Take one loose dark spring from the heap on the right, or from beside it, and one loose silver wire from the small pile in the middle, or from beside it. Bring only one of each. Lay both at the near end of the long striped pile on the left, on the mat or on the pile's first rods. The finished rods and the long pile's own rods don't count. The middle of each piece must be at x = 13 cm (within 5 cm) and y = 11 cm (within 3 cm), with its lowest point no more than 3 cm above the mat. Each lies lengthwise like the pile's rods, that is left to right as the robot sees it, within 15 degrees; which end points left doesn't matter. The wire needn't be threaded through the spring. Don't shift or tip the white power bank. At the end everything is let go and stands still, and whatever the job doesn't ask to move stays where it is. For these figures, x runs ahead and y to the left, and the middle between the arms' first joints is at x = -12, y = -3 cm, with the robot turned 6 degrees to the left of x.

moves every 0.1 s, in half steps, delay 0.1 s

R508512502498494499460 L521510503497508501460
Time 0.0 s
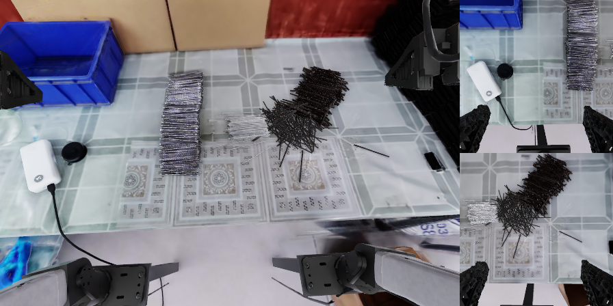C564 R578560313496588548600502504094 L422562305501589546600498502094

R514522503494488499460 L539522506493516501460
R522536504492480498460 L559532511491524500460
R525542508489474499471 L565538514490528502477
R524554510489466499480 L565540516492528503486
R524558514489460499494 L566542519491528505500
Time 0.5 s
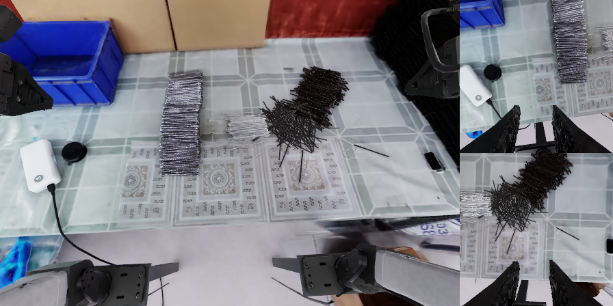C564 R583565313495590542600501509030 L432566306508591540599497488034

R527562513487456498500 L568542520491528505500
R528560516490452497500 L570544521491530505500
R528562516490452497500 L570546521493530505500
R527562513490452497500 L573548520493532505500
R514542511495464497500 L550534516496522505500
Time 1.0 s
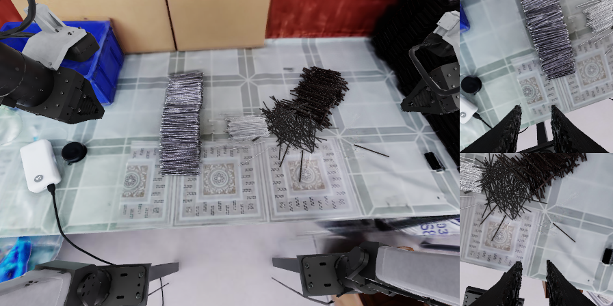C564 R591578314489595530595501531027 L447575308514594531594497467032

R515542510496466498500 L552534516495524506500
R516544508495466497500 L557538516494528508500
R516542508494470499500 L556536514495528506500
R518548509492470498500 L559542515494530508500
R519550507493470496500 L559544515494530508500
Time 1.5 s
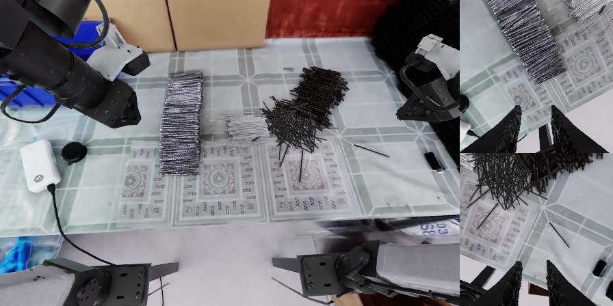C564 R595586316487596524588500547027 L459582311516596523587498452032

R519548502493470496500 L562544515494532508500
R521550502491470496500 L566548514494534508500
R526552502490470493500 L567546517496534509500
R524552501490472493500 L567542517496534509500
R527556500488470492500 L568542520497536510500
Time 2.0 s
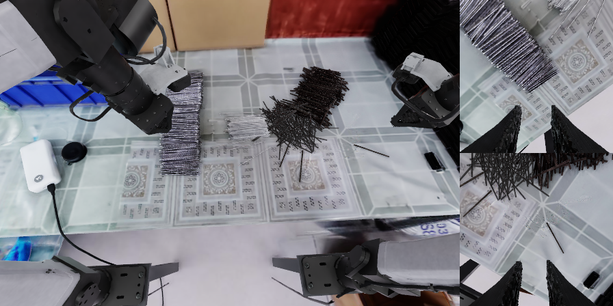C564 R598594317486597519580500560027 L470591312515598515578498437032

R528558498489470490500 L568538524500536509500
R526554497489472490500 L560530523502532505500
R526558497489472490500 L563534522501532507500
R528560498487470489500 L563538522500534509500
R523554498488474492500 L555530520501530507500
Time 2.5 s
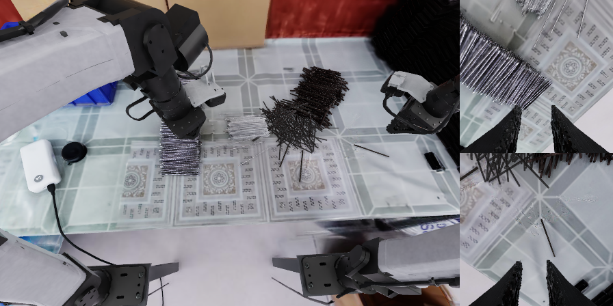C564 R603604319490599512568498573027 L484603315511599507562498421032

R526558497489472490500 L557538516498532508500
R526562497490468488500 L557540516500534509500
R522554495489474490500 L548532516500528509500
R524560496489472490500 L550542511499532511500
R525564499490468488500 L551546514499532511500
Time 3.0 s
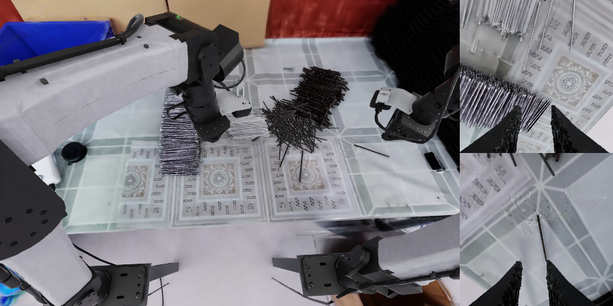C564 R607613320494600508556497582027 L494611318508600504547499412032

R518554495491474491500 L540534513498528508500
R518558495491476491500 L544544510497528510500
R519558498493480492500 L544548510497526510500
R515554496492482494500 L538542509500524509500
R512552497492488498500 L531546504498518508500
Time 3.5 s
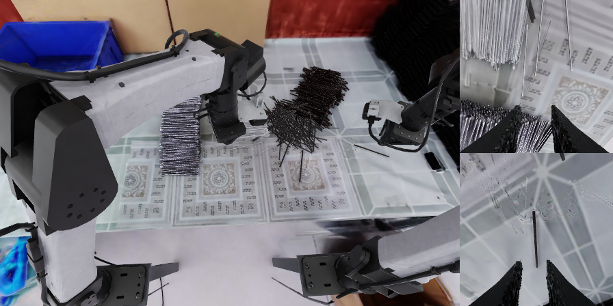C564 R611623321500600505543495590027 L504621321504600502532501405032

R509542495494492499500 L525542503499510506500
R507538495493496501500 L526536510501506503500
R505534489493496501500 L525534508
R503532488493498501500 L522528506
R503530486492498503500 L518524504
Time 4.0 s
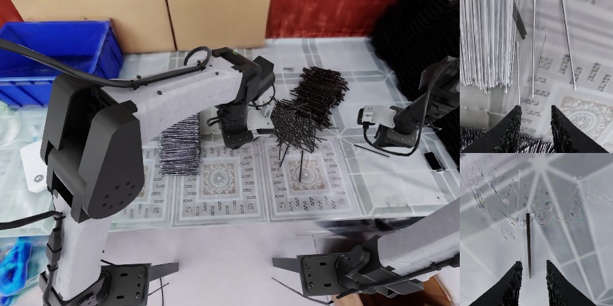C564 R612629323502600506540494591027 L508629322502600501527501404032

R503528486492498503500 L513522504
R503528486490498502500 L512522503
R499526484490498502500 L510522503
R499526484490498502500 L511524501
R497524483492498503500 L509522500
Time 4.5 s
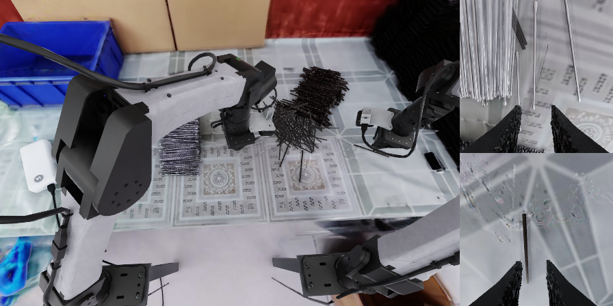C564 R613632323502600506540494592027 L510632323503600502527501404032

R497522483491498505500 L505516498
R495520482489498504500 L504512497
R497516483491500505500 L504508497
R497514483491500505500 L502508496
R497514483492500503500 L502508496
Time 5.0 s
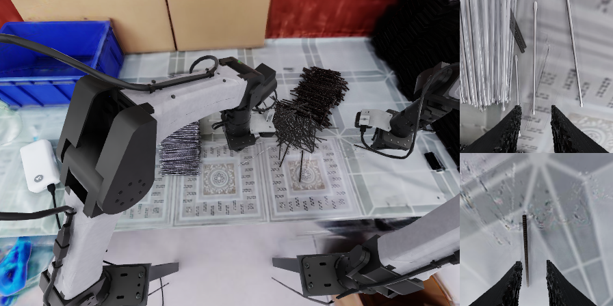C564 R613633323502600506540494592027 L511633323503600502526501404032

R496512485492500503500 L502506496
R495508487492498503500 L502502496
R497504488495498502500
R496502489
R496500489 L496500498
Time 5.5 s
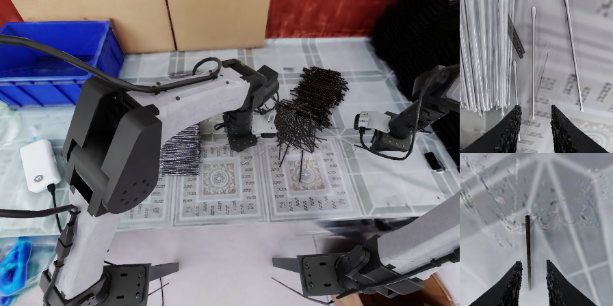C564 R613635323502600504539496592027 L512634323502600502526502403032

R495500491 L495500496
R495500491 L495502496
R498498495 L495502496
L495502496
L495502496
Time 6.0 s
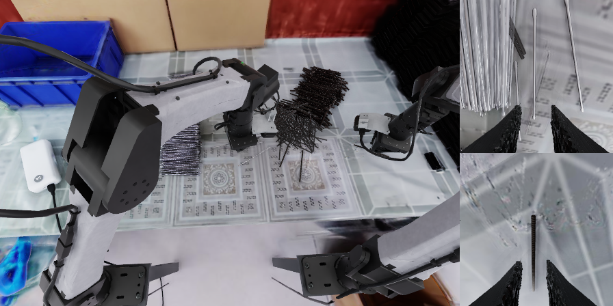C564 R613635321501600502539498592027 L512634323502600503526502403032

L497500496
hold
hold
hold
hold
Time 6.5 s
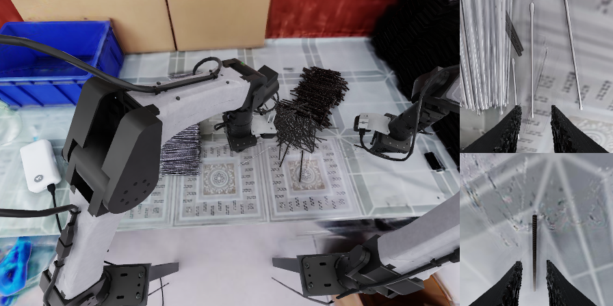C564 R613635321501600502539498592027 L511634323501600502526501403032

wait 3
R500502500499500502506 L498506499
R498508499497500501506 L496512498497500501500
R497512496496500503500 L497518496496500503500
R497518496495500502500 L495524496496500505500
R495520496494500504500 L495522496
R494526495492500503500 L497516496496500503500
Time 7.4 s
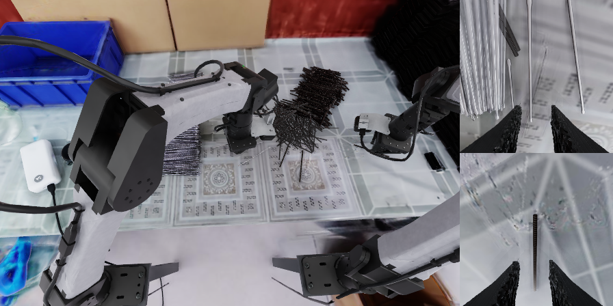C564 R613635321501600501539498592032 L511637322500600500526500403032

R495528493491500505500 L497514496
R494524495494500504500 L497512496
R495518496494500504500 L498508499
R496514498 L498506499
R496514498 L498508499
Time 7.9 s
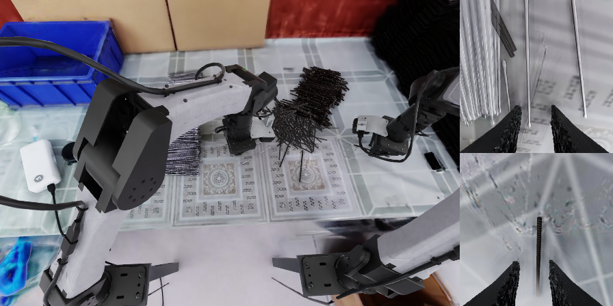C564 R613637320500600499539501592032 L510638322499600499526499403032

R496514498 L498506499
R497512501 L498508499
R497510501 L498506499
R499506502 L498506499
R499508502 L498506499
R499508502 L498506499
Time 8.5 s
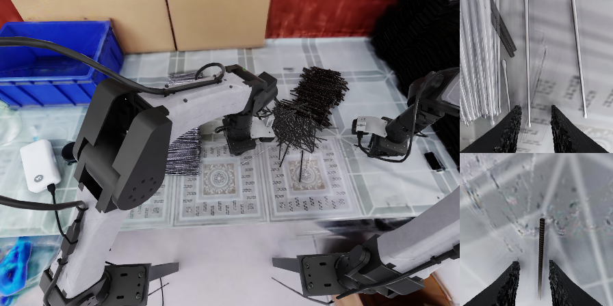C564 R612638320499600498539503592032 L510638322499600499526499403032

R499506502 L498506499
R499506502 L498506499
R499506502 L498506499
R500506500 L498506499
R500506500 L498506499
R500506500 L499506497
R500506500 L497506496
R500506500500502500468 L497506496497500501468
R500508500500502500468 L497506496497500501468
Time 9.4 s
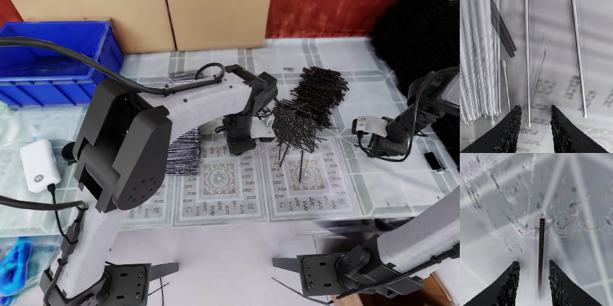C564 R613638320499600497539503592023 L510638322499600499526500403023

R500500500500500500487 L500500500500500500487
R500500500 L500500500
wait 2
R502486505505500498499 L503486504504500497500
R505470509509500495499 L506470505505500494500
R504450506508494497499 L503446499504500495500
R503430504506488496499 L501422494504500497500
R501416494505480498499 L497408479501500498500
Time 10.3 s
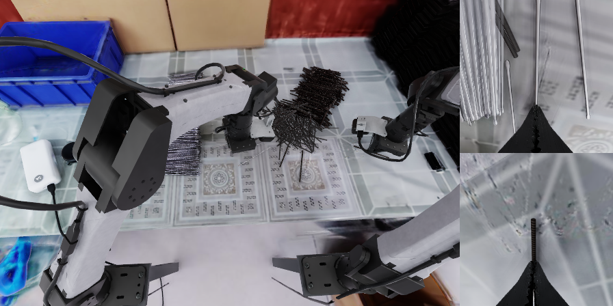C564 R613638320499600498539503592003 L510638323499600500526501403001

R500406491505474498499 L492394465498500499500
R501414494508480497499 L498396472
R505426498509486495499 L506406483505500494500
R507440504512492495499 L506422492505500494500
R508446506512496495499 L506432496505500494500
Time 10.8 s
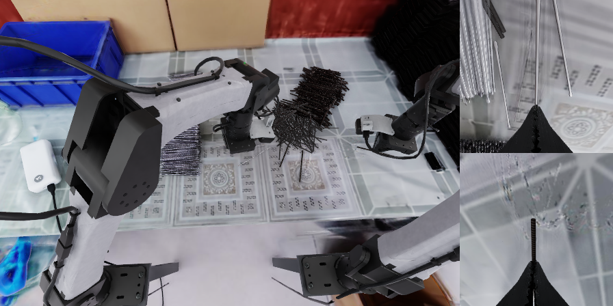C564 R611632318497600494529507595003 L509633319496600497525498403001

R509448509512496493499 L508434497506500492500
R508448511512498493499 L509434500506500492500
R508452511512498493499 L511438501506500492500
R506464510510500494499 L511452501506500492500
R505482504 L505476498
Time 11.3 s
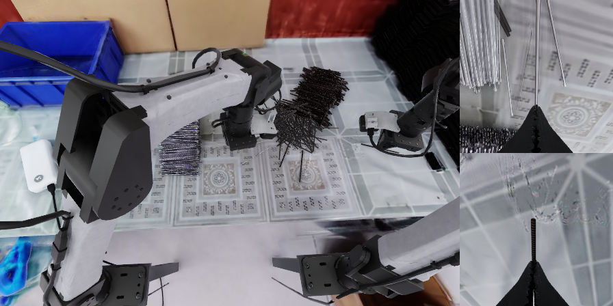C564 R612627318499600497527503596003 L509626319498600499525500403001

L500500496
L499512497
L499514497
L499514497
L499514497
L499512497
L498512499
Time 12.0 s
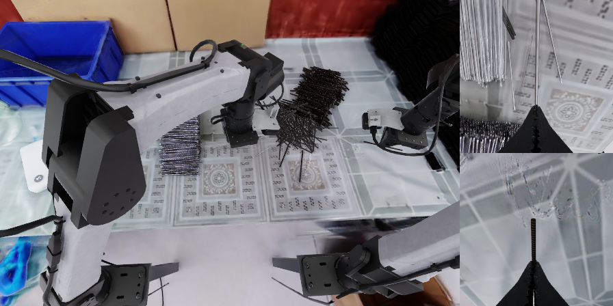C564 R612625318500600499527501596003 L510623319500600501525501403001

L498512499
L498512499
L498512499
L499510502
L501508503
L503506504
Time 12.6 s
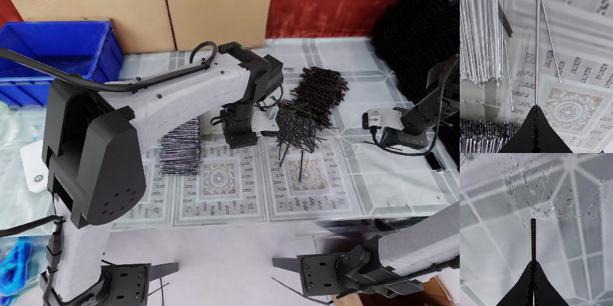C564 R612625318500600499527501596003 L509624318499600500525500403001

L503506504
L503506504
L503506504
L503504504
L503502504
L503498504
L501498503
hold
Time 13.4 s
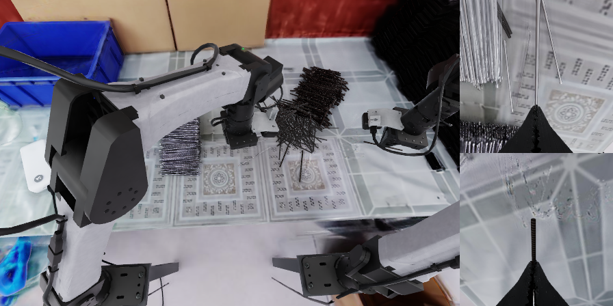C564 R612625318500600499527501596003 L510625318499600500525500403001

hold
R473496496 L491490491502502501500
R444492491 L481482480502506501500
R425488486 L467478471502508501500
R411480486 L462462473506512496500
R418470489507502499499 L461444483513514491500
R424472487507504499499 L462440491516516490500
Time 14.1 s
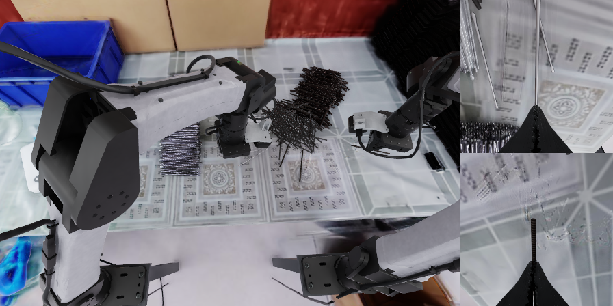C564 R603626316499600495526505597003 L505629313495600495524496403001

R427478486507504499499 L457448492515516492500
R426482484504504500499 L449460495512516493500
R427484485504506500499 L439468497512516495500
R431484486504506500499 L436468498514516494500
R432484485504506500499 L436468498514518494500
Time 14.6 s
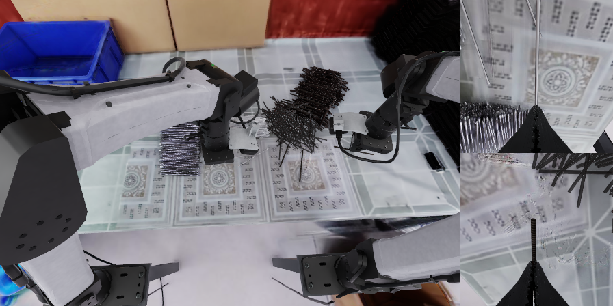C564 R588624314500600496525504597003 L495625307497600497516498401001

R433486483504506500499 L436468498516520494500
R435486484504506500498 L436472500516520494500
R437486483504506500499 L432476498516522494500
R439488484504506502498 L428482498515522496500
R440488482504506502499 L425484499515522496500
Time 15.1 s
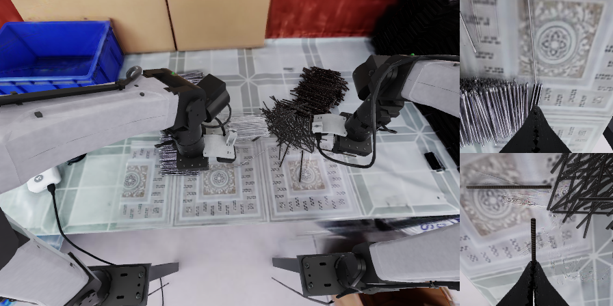C564 R576623312500600497525503597003 L482625304499600499508499400000

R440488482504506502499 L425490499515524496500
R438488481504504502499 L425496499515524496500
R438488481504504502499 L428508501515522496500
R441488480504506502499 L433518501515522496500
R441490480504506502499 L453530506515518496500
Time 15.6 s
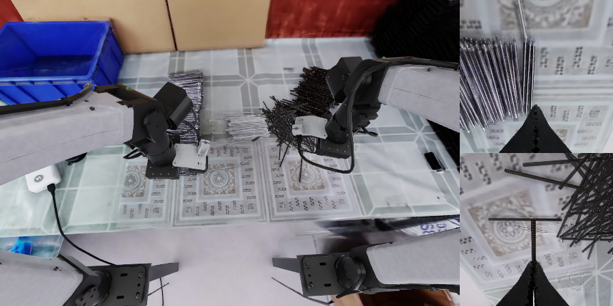C564 R564623311501600497525503597003 L467629301500600501500501400000

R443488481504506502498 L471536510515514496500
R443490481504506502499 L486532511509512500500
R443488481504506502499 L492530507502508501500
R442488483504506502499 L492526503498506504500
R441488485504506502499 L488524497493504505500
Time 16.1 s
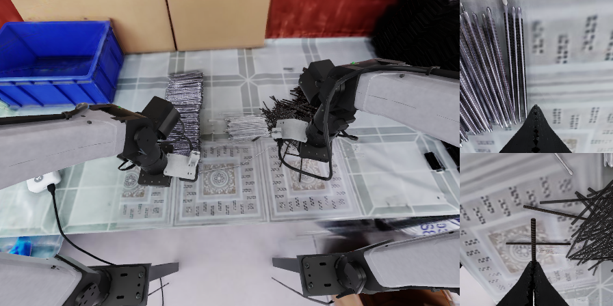C564 R554623309501600497525502597003 L462636300501600502495502400000

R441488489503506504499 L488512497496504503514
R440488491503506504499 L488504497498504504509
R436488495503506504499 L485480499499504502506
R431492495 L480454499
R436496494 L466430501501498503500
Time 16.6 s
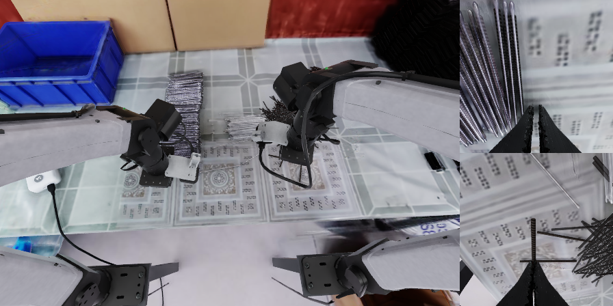C564 R542622307501600499525500597003 L462638299501600500494500400008

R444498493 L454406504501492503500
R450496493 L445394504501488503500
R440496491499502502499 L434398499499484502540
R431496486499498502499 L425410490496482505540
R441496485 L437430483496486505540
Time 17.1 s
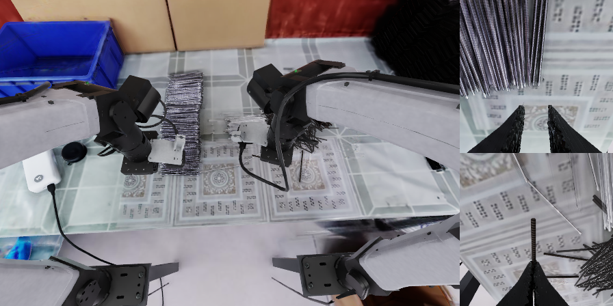C564 R531622306501600500525500597003 L454625303501600502504502400037

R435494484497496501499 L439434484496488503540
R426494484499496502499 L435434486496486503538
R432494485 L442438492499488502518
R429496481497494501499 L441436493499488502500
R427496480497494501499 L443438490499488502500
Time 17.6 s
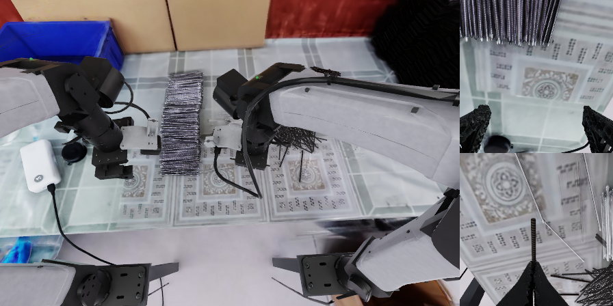C564 R518621305500600501520499598003 L443618304500600500517500402093

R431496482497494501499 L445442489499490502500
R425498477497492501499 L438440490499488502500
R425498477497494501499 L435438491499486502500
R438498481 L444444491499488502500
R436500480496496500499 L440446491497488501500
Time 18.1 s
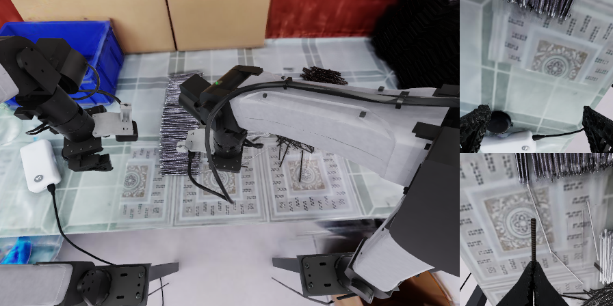C564 R502621303498600502514498599003 L431610307500600501531501405093

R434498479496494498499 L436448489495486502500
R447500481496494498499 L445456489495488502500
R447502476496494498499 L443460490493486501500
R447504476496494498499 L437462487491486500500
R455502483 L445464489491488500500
